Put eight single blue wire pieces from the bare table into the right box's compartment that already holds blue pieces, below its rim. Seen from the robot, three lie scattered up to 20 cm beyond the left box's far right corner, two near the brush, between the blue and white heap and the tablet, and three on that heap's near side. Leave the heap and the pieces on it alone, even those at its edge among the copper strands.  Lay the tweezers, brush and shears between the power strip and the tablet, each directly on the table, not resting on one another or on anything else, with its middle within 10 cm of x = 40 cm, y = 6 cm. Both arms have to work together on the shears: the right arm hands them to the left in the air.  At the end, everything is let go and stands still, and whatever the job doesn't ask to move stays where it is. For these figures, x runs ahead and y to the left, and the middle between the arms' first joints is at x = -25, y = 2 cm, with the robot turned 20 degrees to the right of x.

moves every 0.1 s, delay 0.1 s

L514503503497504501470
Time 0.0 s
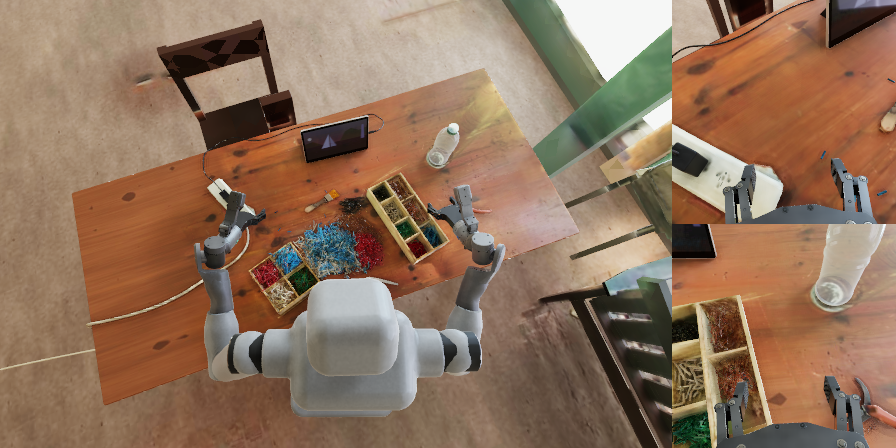C571 R591784365479559578596498528072e589776241 L431791363524561576596498471072e421775240

L528506506495508502470
L535506509495511503480
L534506509494511503495
L534506509494510503500
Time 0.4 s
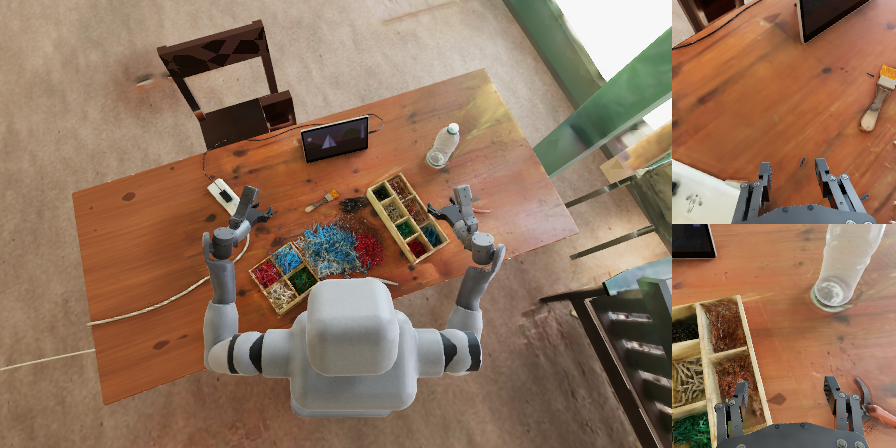C571 R591784365479559578596498528072e589776241 L442794365531567568592498461043e419774246

L534506510495510504500
L534506509495511504500
L534506509495511504500
L533506509495510505500
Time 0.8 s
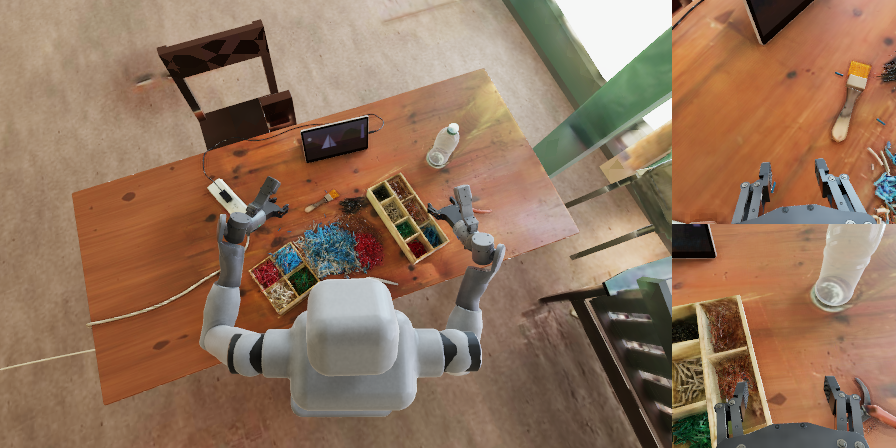C571 R591784365479559578596498528072e589776241 L458797370537574556584498446043e416770260

L533506509495510505500
L533505509496510505500
L533506509496510505500
L535506509496510505500
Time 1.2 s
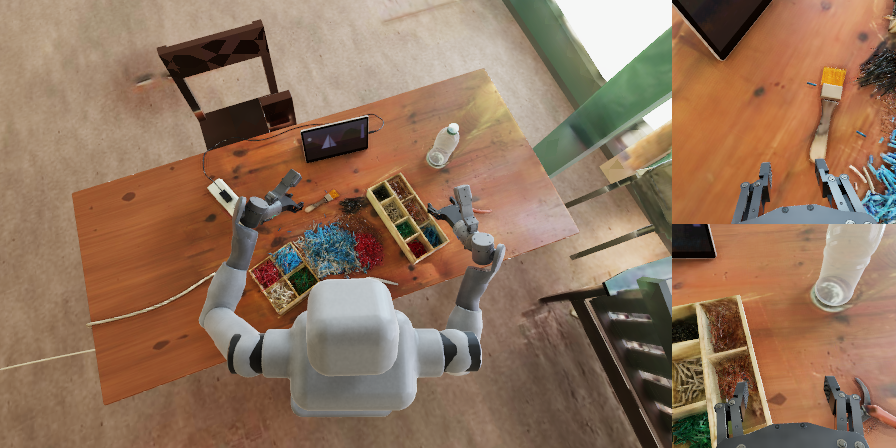C571 R591784365479559578596498528072e589776241 L471799373540580545576499435043e417766274

L534506509496510505500
L520503506497506503500e504488522
L517502505498506503500e504488520
L518504506498506504500
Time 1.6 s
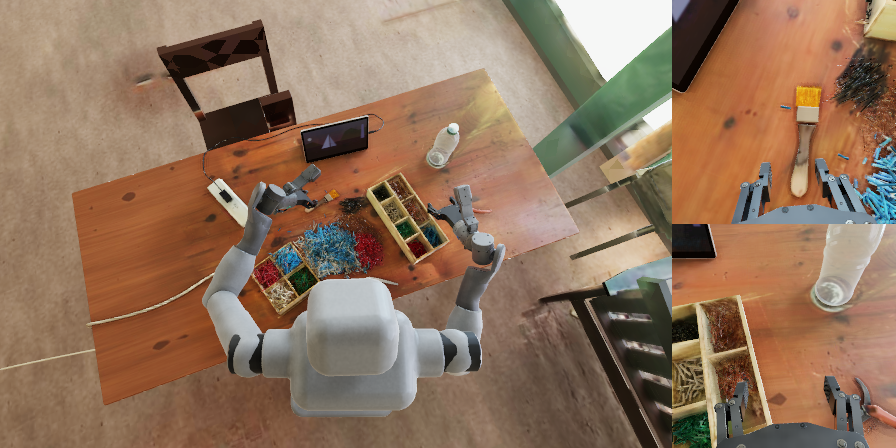C571 R591784365479559578596498528072e589776241 L481801376540584536568499427043e420761285

L521503506498506503500
L512502504499504502500
L509502503499503502500
L511503502499503502500
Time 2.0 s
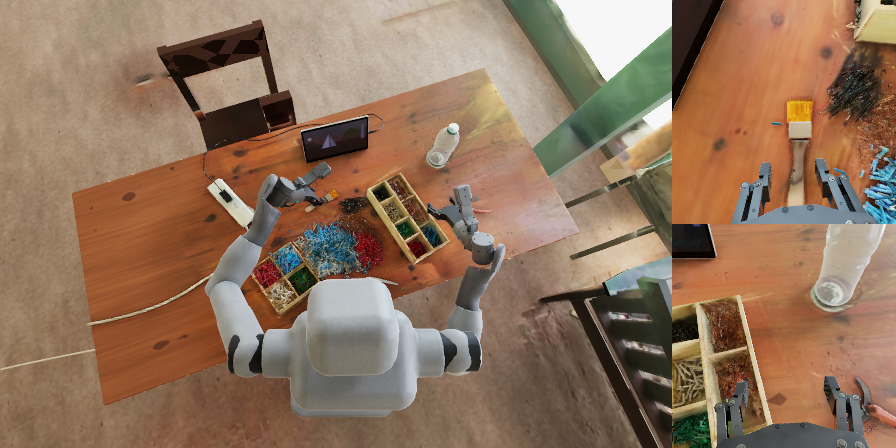C571 R591784365479559578596498528072e589776241 L487802378539586532564500423043e423758290

L512501503499503502500
L509501502499503502500
L507501502
L507502502500502501500
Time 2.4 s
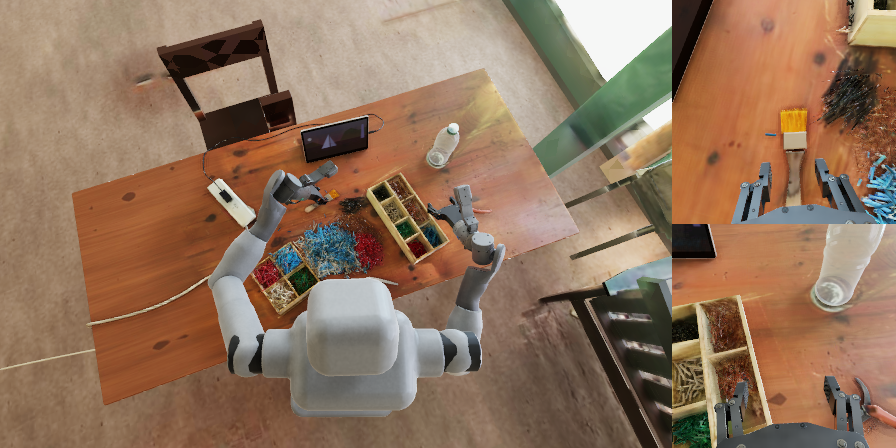C571 R591784365479559578596498528072e589776241 L490803379538588529561500421043e425756294

L507502502499503501500
L507501502499503501500
L504500502
L502500500
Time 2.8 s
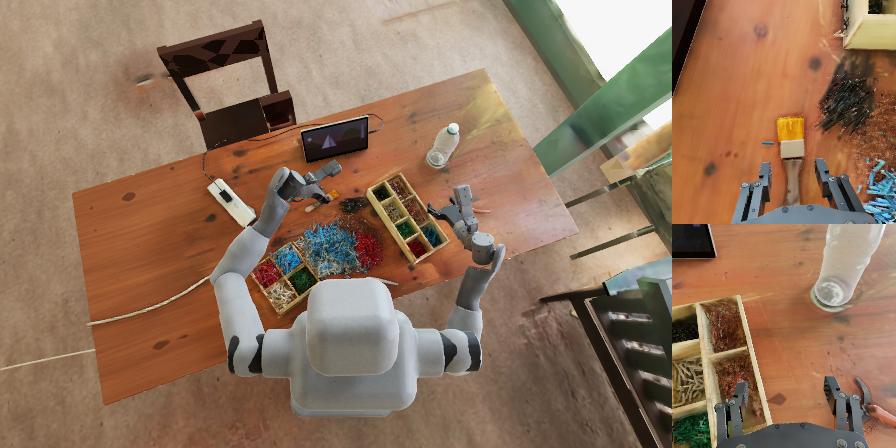C571 R591784365479559578596498528072e589776241 L493804380538588527558500419043e427755296

hold
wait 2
L503510501
L505517502
L505520501499501501500
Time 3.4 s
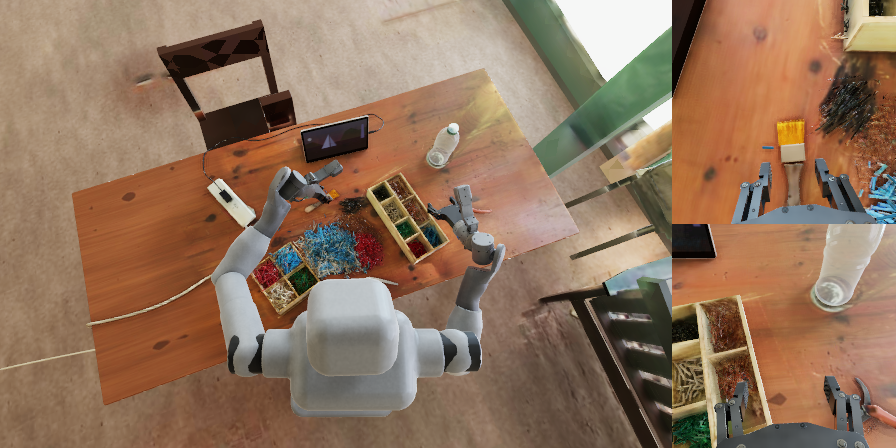C571 R591784365479559578596498528072e589776241 L494805380538588528558500418043e428755296

L502512500
L501509500
L501509501
L501510500
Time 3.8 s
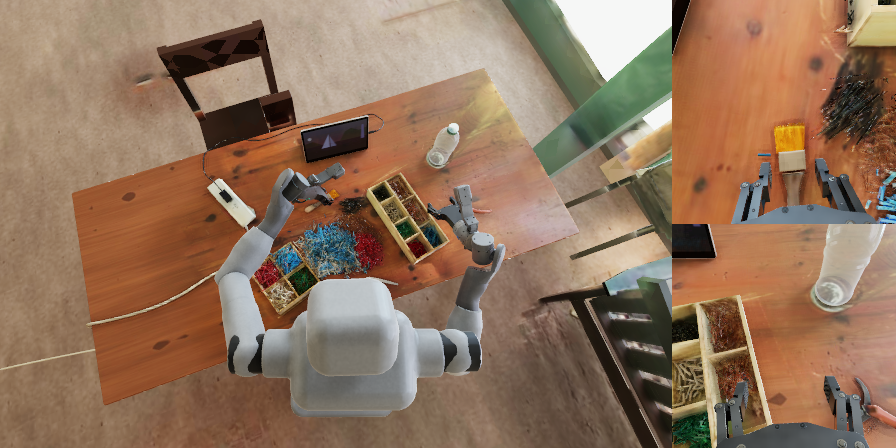C571 R591784365479559578596498528072e589776241 L495810381538589527557500418043e430756296

L500509500
L500508501
L500509501
L501509500
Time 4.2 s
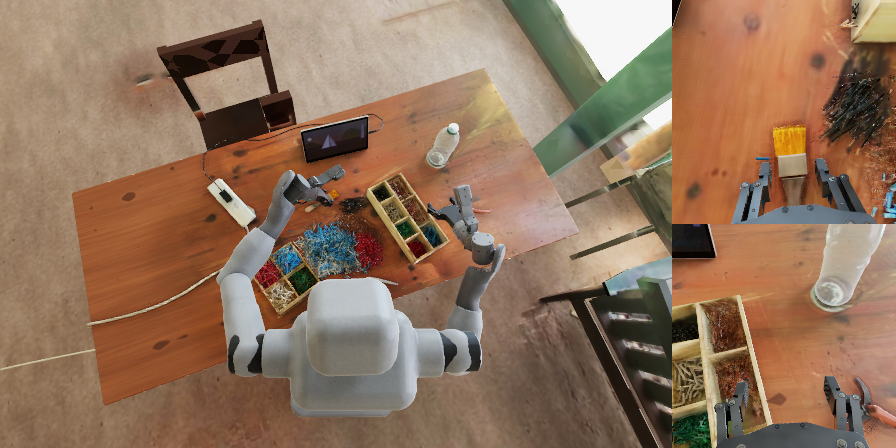C571 R591784365479559578596498528072e589776241 L495814381538589527557500418043e431757296

L501506500
L500503500
L499502500
L499502500
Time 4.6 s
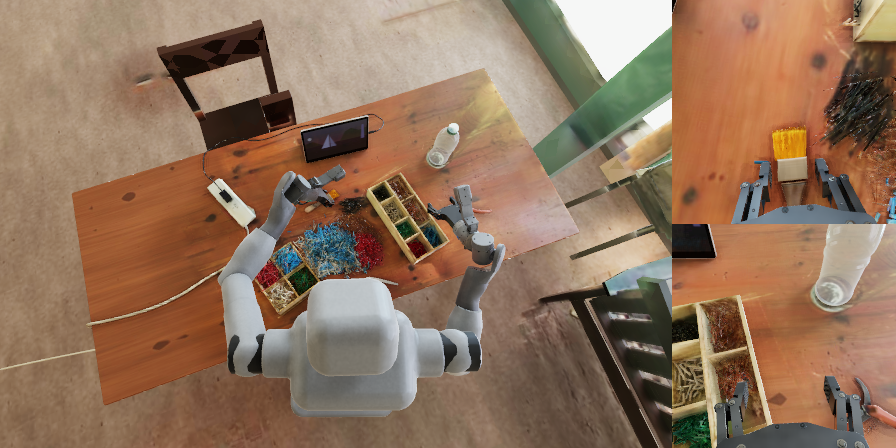C571 R591784365479559578596498528072e589776241 L496815381538588527557500418043e431758296

L499502500
L499502500
L499502500
L499502499
L499502499
L499502499
L499502499
L499502499
L499502499
L499502499
L499502499500500500460
L499502499500500500460
L499501500500500500471
L499501500500500500473
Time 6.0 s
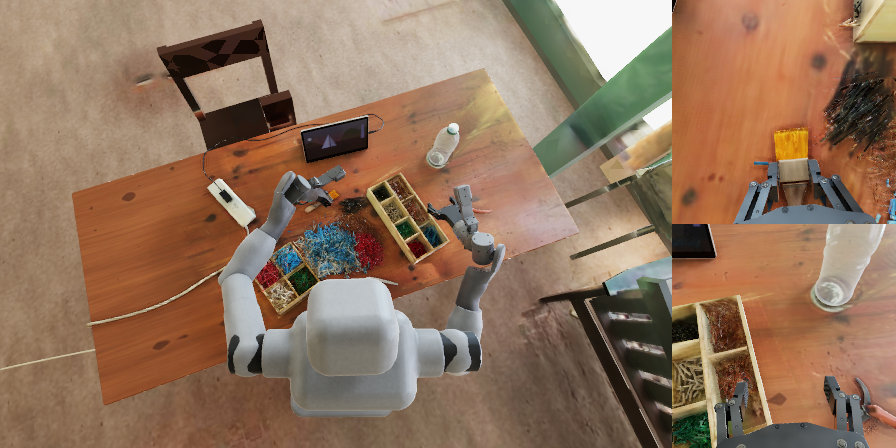C571 R591784365479559578596498528072e589776241 L496815381539588527557500418028e431758295

L499501499500500500473
L498501499500500500473
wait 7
L498493500
L497485501
L491483506500498500490
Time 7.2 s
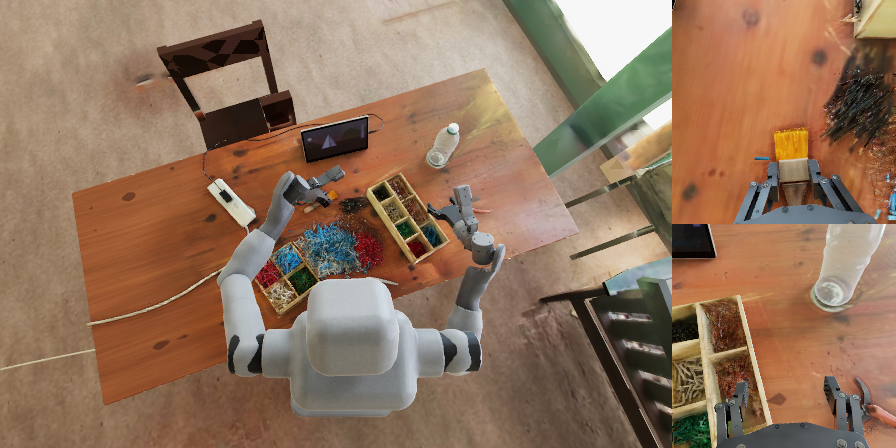C571 R591784365479559578596498528072e589776241 L494815381538589526557500418028e430758295

L487483511501497499490
L479488514501496499490
L474491516501495499490
L472494517501494499490
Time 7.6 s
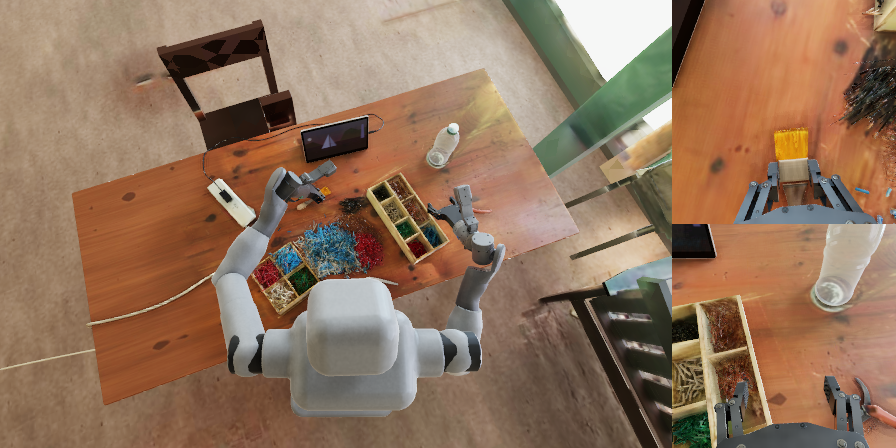C571 R591784365479559578596498528072e589776241 L487811384536589528561500421028e427756296

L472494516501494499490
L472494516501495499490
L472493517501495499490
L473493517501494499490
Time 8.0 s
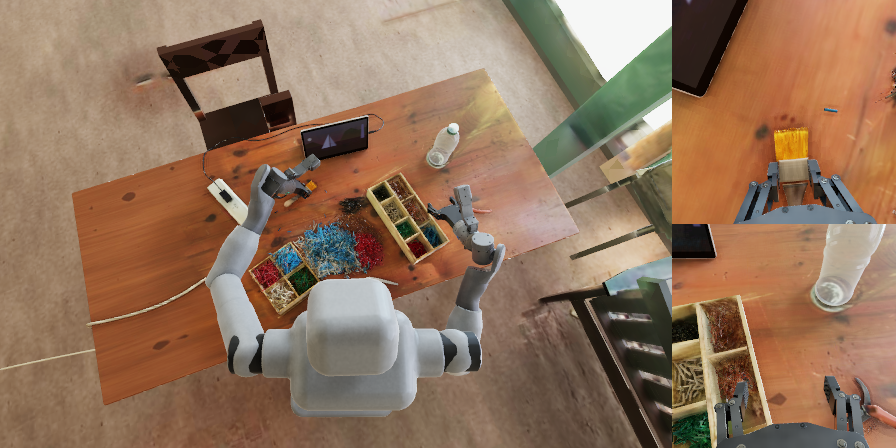C571 R591784365479559578596498528072e589776241 L472811389533589531568500427028e423754295

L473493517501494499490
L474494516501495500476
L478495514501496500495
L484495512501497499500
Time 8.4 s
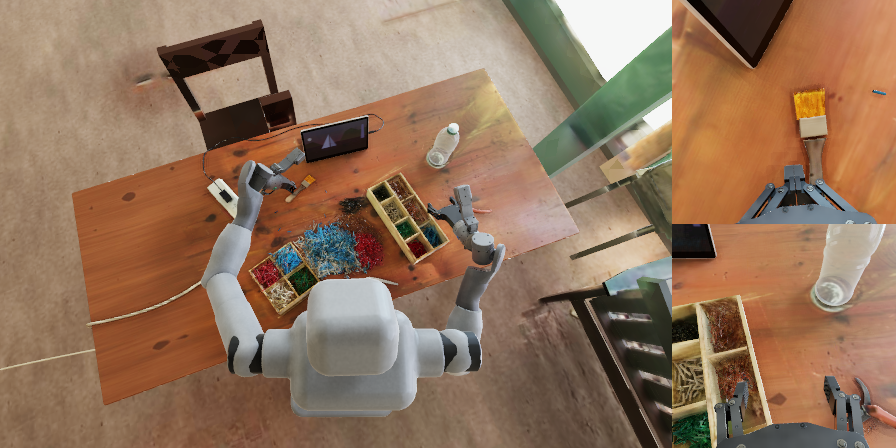C571 R591784365479559578596498528072e589776241 L462811393531589533573500432000e421752295

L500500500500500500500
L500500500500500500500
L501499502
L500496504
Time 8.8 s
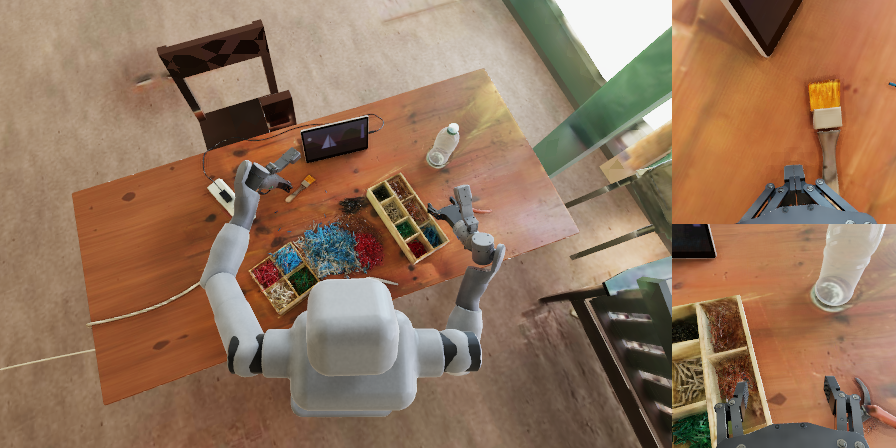C571 R591784365479559578596498528072e589776241 L458812394529590533575500434000e421752295

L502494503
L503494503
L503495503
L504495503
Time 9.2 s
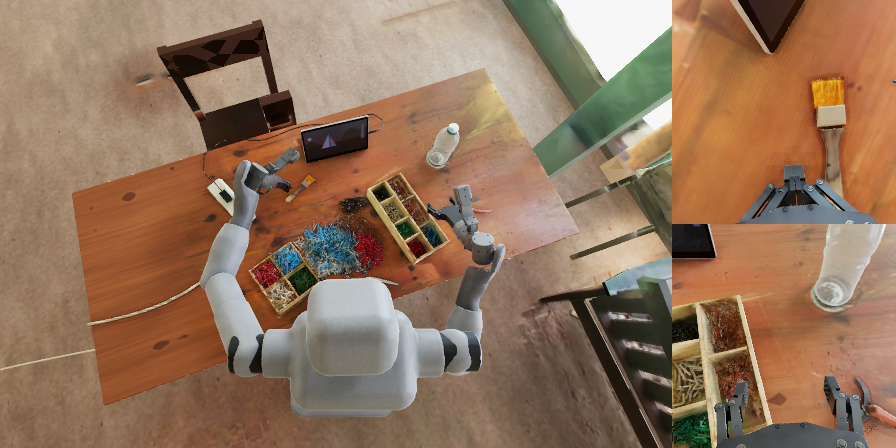C571 R591784365479559578596498528072e589776241 L458812394529590533575500434000e420751296

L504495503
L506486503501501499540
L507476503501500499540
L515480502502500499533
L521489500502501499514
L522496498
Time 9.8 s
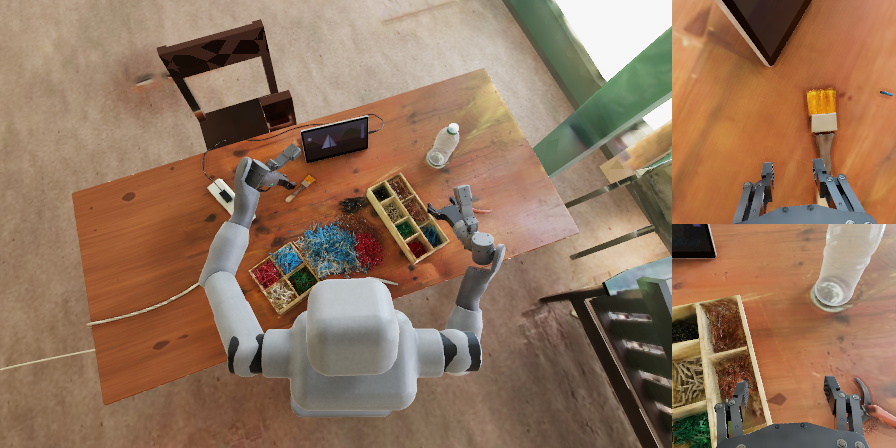C571 R591784365479559578596498528072e589776241 L462807394530589534575500434041e421751296

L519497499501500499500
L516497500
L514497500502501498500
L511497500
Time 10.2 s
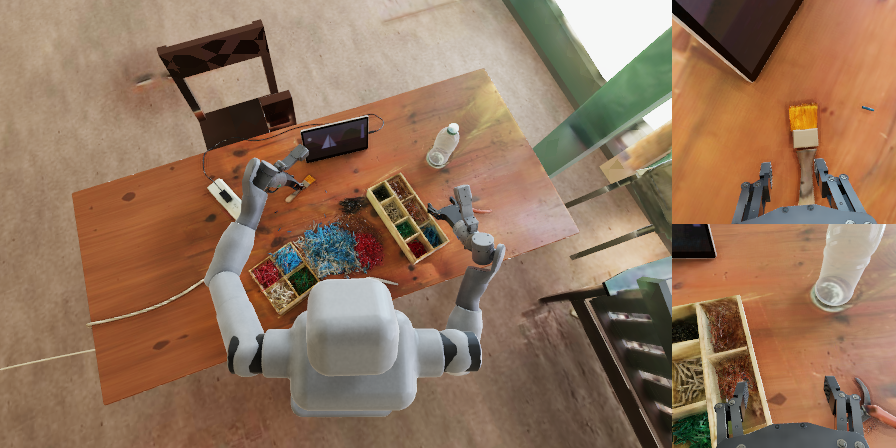C571 R591784365479559578596498528072e589776241 L467806394530589535575501434042e423753296

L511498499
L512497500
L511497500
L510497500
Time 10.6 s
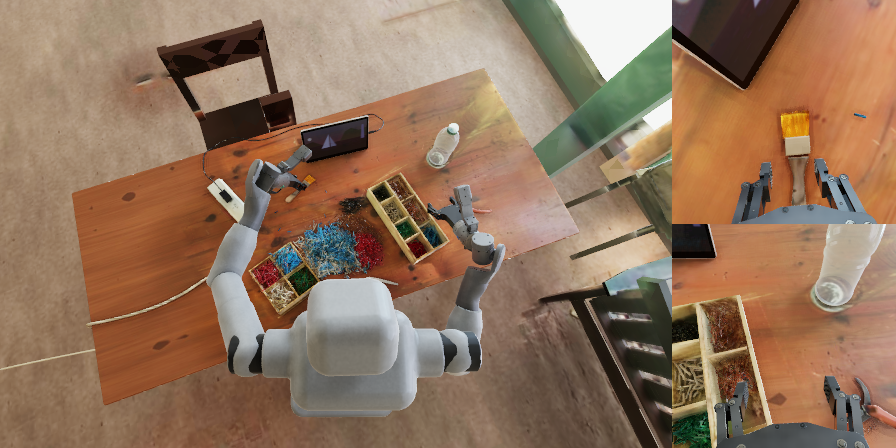C571 R591784365479559578596498528072e589776241 L470807394531588536575500434042e425754296

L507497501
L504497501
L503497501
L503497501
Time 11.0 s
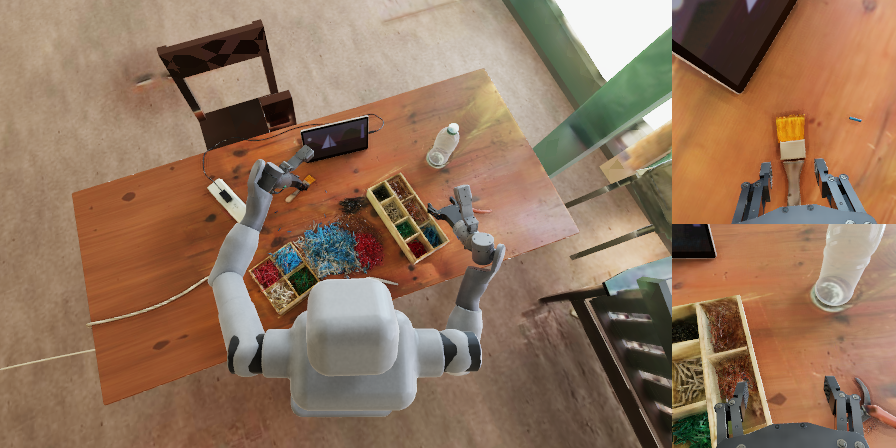C571 R591784365479559578596498528072e589776241 L471806393531588536575500434042e425754296

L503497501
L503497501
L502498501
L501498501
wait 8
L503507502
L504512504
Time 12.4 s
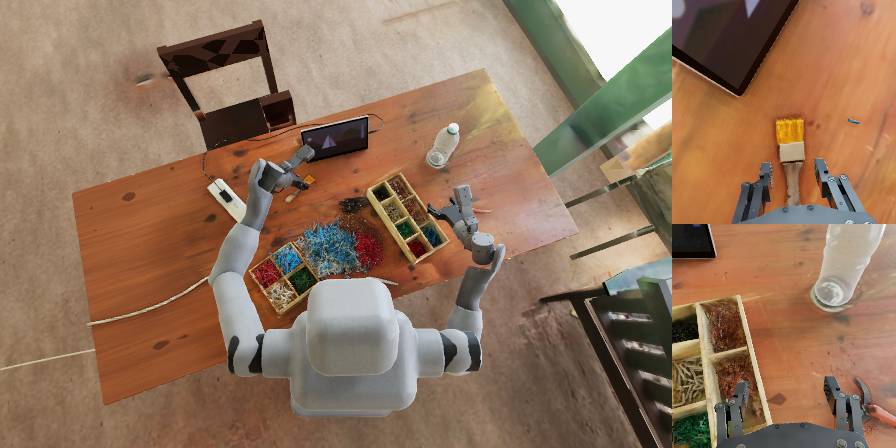C571 R591784365479559578596498528072e589776241 L472806394531588536575501434042e426754297

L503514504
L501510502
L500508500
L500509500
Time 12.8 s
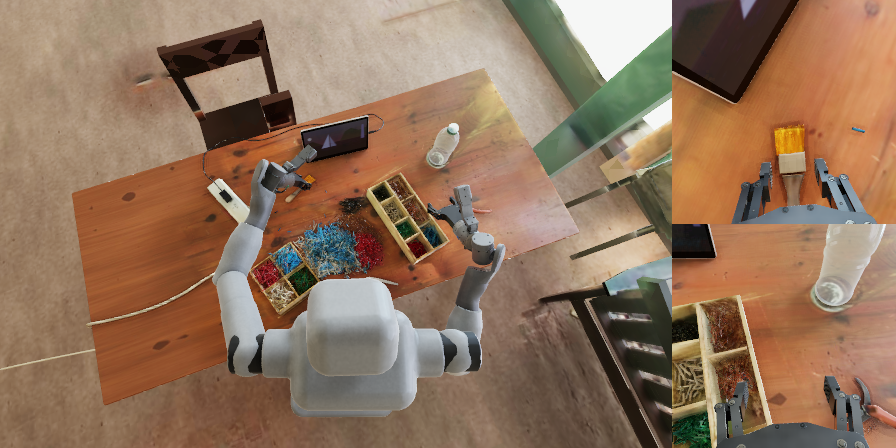C571 R591784365479559578596498528072e589776241 L474809395532588536575500434042e428755297

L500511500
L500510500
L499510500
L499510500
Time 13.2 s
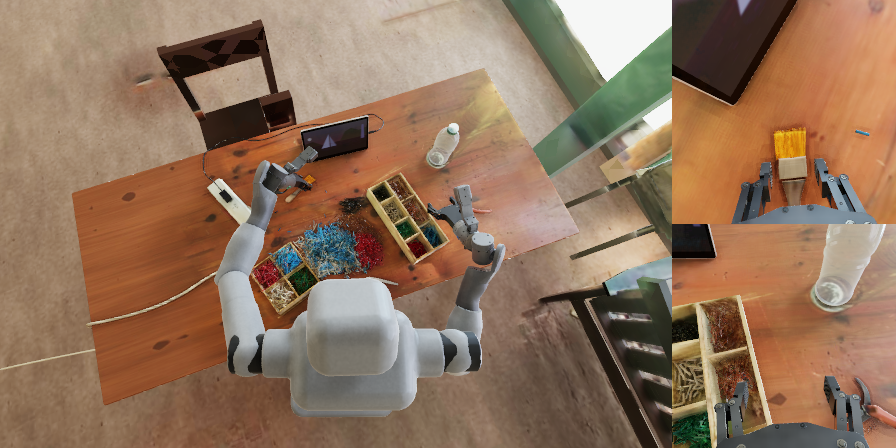C571 R591784365479559578596498528072e589776241 L474813396532588536575501433042e429755297

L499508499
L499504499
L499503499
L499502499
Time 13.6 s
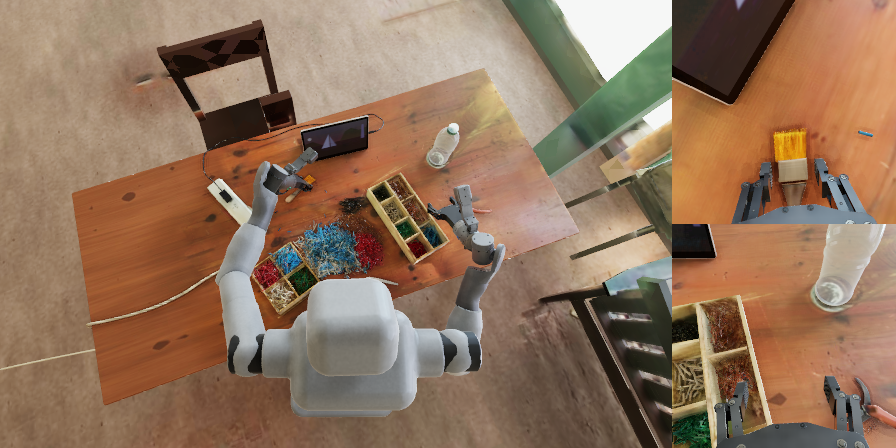C571 R591784365479559578596498528072e589776241 L474814396532588536575500434042e430755297

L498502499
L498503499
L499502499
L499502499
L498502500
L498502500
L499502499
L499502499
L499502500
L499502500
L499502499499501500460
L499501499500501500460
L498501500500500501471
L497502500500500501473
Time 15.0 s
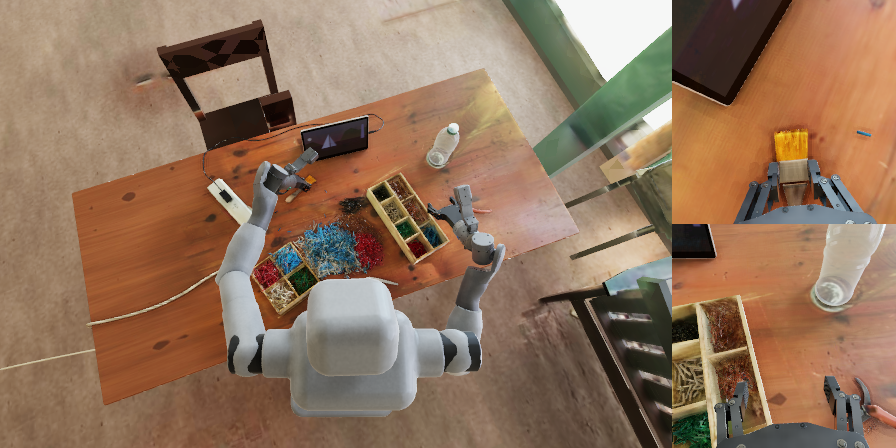C571 R591784365479559578596498528072e589776241 L474814396532588536574500433028e430755297

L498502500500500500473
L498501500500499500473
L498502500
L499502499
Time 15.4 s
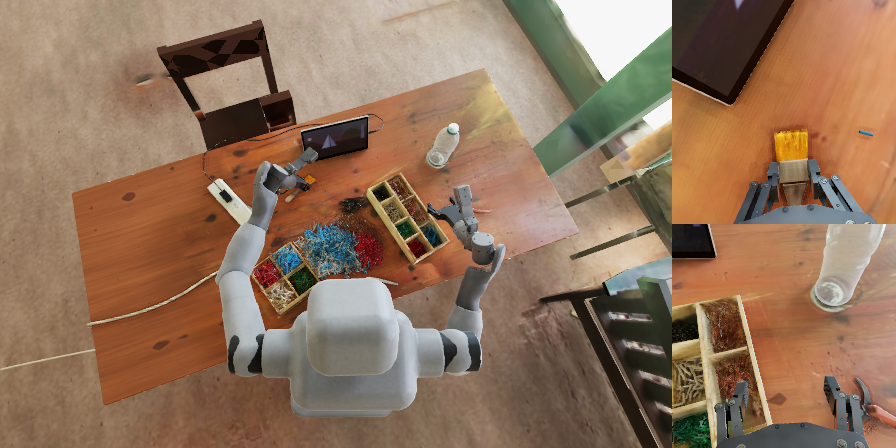C571 R591784365479559578596498528072e589776241 L474814396531588536575501433028e430755297

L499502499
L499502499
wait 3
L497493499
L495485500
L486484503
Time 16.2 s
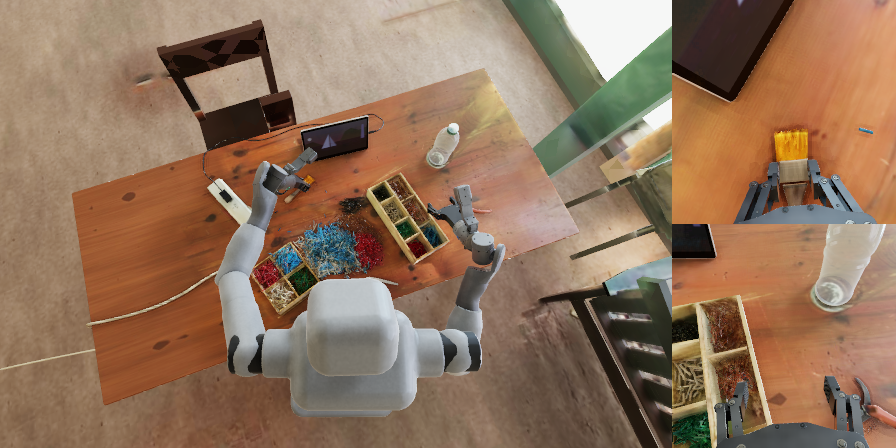C571 R591784365479559578596498528072e589776241 L473812395531588535575500434028e428755297

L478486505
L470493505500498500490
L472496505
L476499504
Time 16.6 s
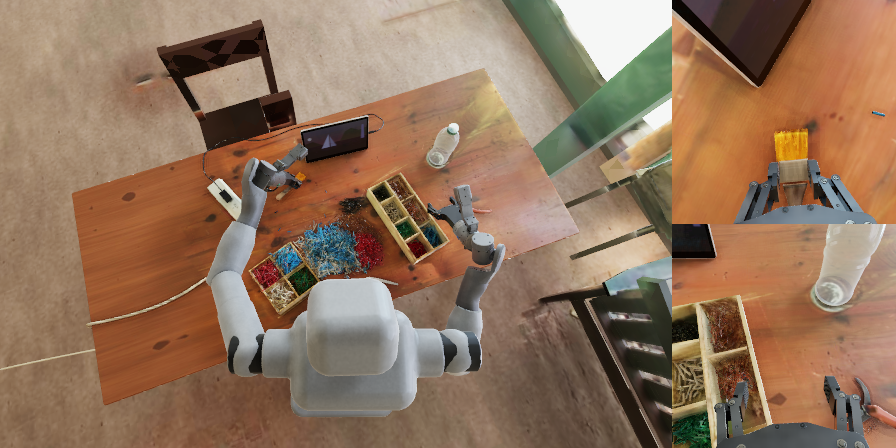C571 R591784365479559578596498528072e589776241 L465809396531588536575500434028e424752297

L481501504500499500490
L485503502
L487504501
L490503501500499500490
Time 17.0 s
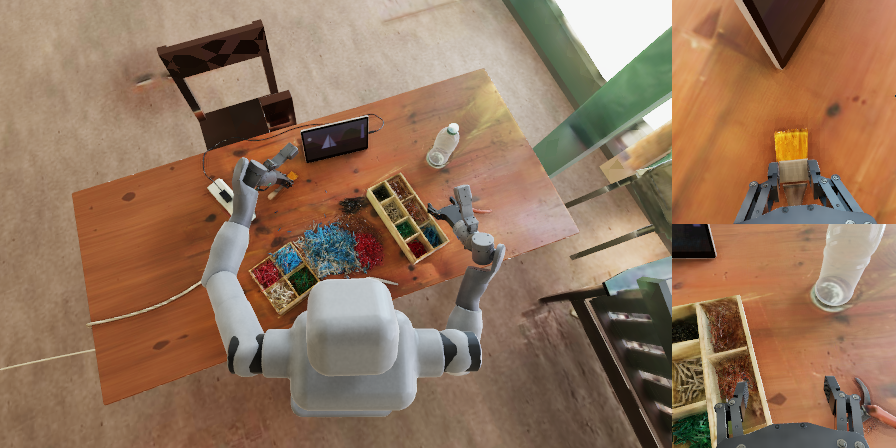C571 R591784365479559578596498528072e589776241 L457810397531588537576501435028e421751296

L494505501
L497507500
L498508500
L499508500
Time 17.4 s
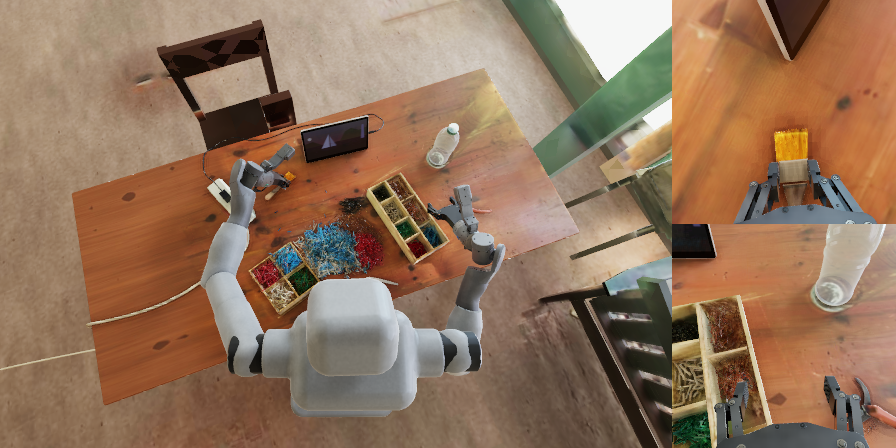C571 R591784365479559578596498528072e589776241 L455811398530588537576501435028e421751296

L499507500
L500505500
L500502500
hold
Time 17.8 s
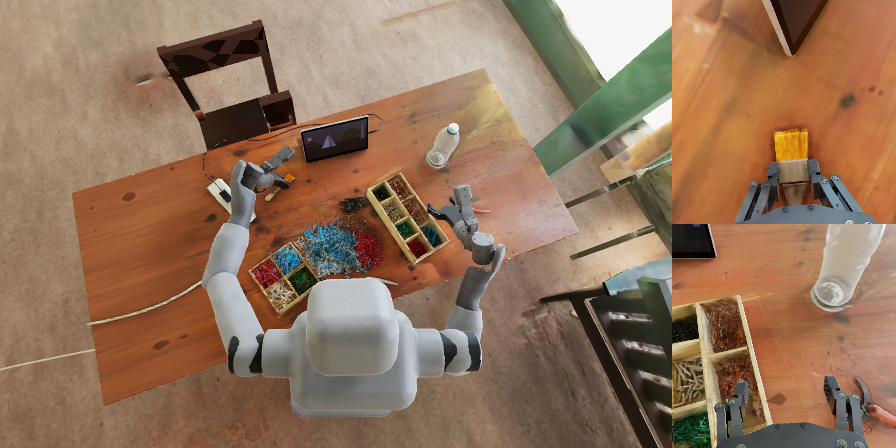C571 R591784365479559578596498528072e589776241 L455813398530588537576501435028e421752296

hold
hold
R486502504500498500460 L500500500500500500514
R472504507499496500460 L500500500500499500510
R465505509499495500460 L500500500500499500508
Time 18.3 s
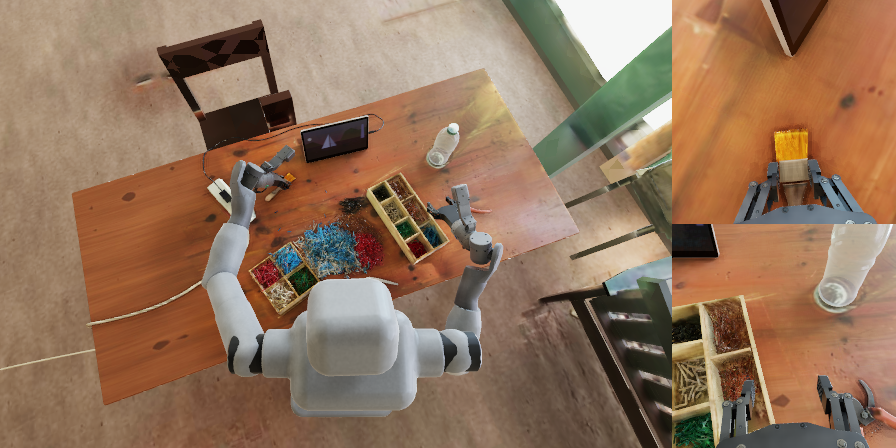C571 R586785366477559577595498530041e588776242 L455814398530588537577501436036e421752296

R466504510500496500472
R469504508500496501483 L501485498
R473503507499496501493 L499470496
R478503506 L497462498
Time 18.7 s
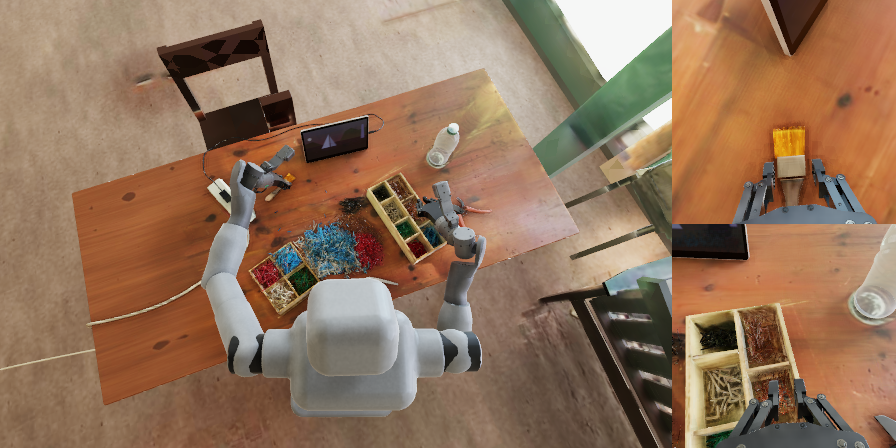C571 R573787368472560575593499536013e585777245 L455809396530588536577500436037e419751295

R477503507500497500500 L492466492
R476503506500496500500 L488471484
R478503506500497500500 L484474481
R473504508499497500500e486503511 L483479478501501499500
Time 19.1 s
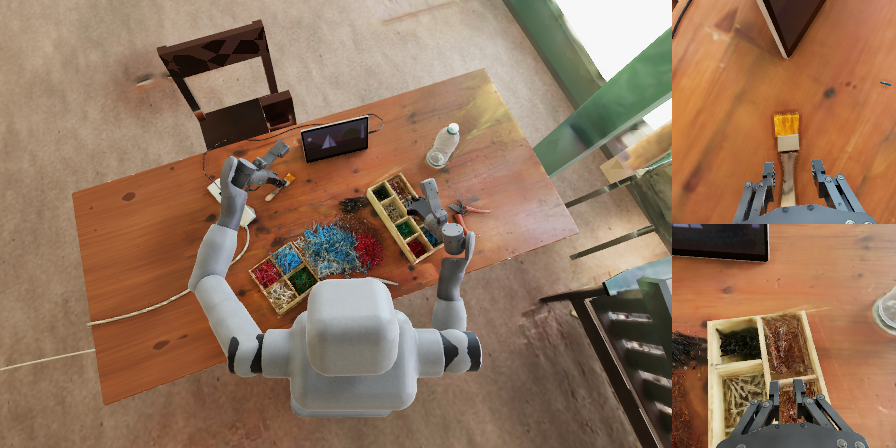C571 R565788370470560574592498539013e583778247 L451797392530588537577500436037e413748292

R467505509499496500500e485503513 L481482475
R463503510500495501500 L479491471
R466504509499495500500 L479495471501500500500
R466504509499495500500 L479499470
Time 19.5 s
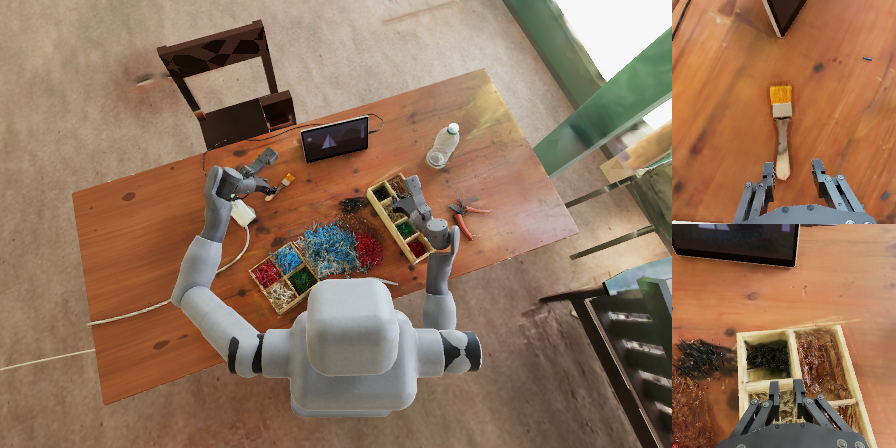C571 R551790373465561571589499545013e577779252 L444791380532587538577500436037e403747281

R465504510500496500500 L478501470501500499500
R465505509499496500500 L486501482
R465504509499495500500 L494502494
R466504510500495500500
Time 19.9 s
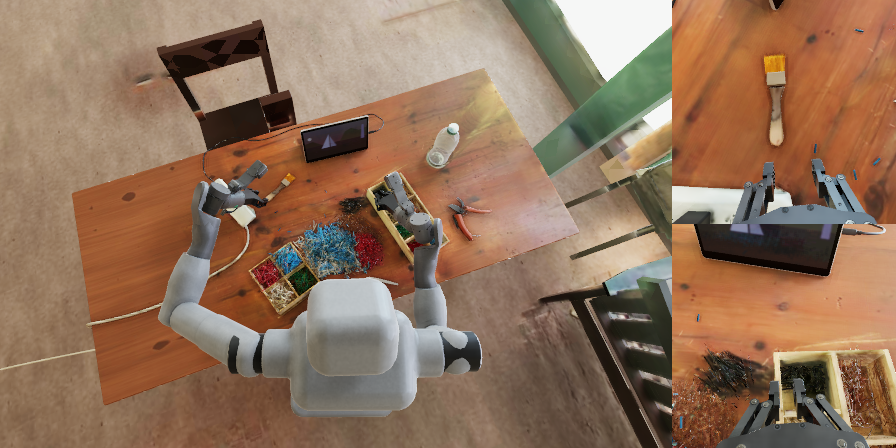C571 R537792376461562568586499550013e573779257 L438791372533586539577500436037e397748272

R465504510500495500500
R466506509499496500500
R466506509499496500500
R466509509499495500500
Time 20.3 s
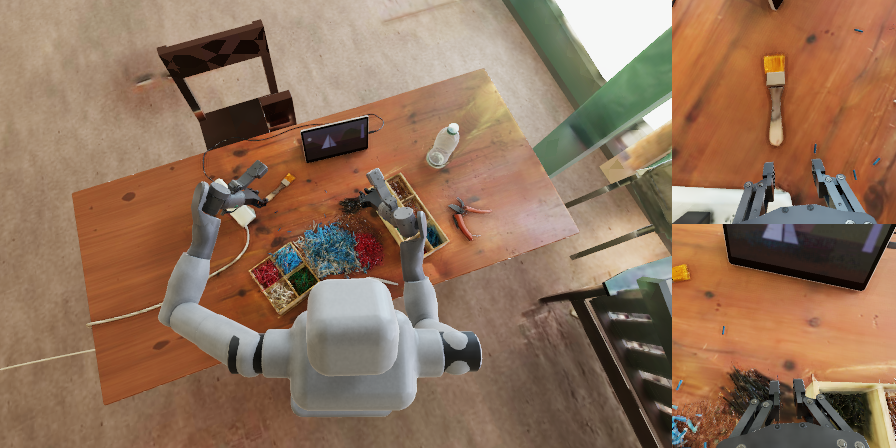C571 R525794379458563565584500555013e569778262 L438791372533586539577500436037e397747272

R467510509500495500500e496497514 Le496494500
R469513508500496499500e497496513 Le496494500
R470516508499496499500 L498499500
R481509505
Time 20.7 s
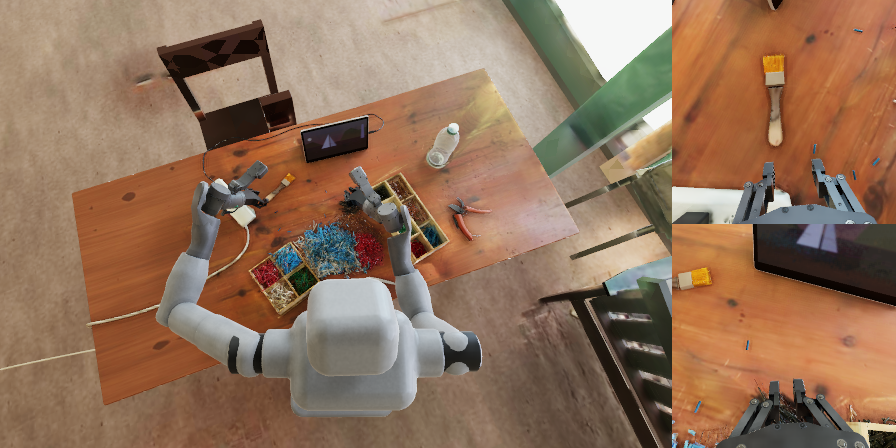C571 R512799382454563562580500560013e566777266 L438791372533586539577500436037e397746272

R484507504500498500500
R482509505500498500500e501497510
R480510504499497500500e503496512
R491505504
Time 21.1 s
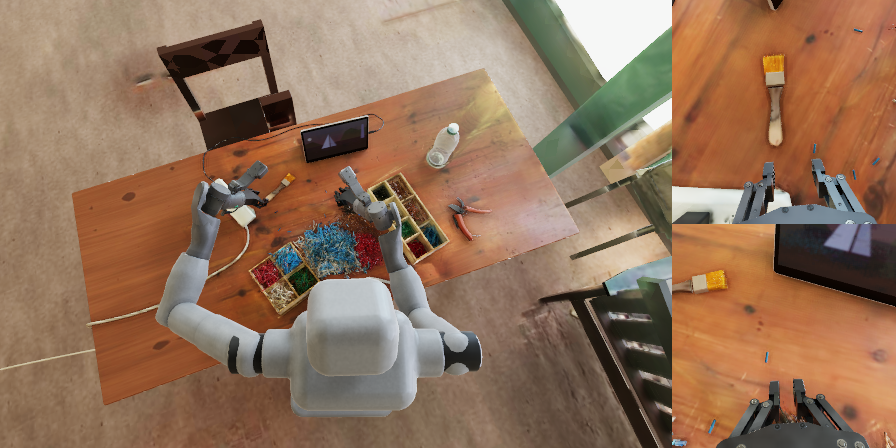C571 R503804384451564560578501563013e563776270 L438791372533586539577500436037e396746272

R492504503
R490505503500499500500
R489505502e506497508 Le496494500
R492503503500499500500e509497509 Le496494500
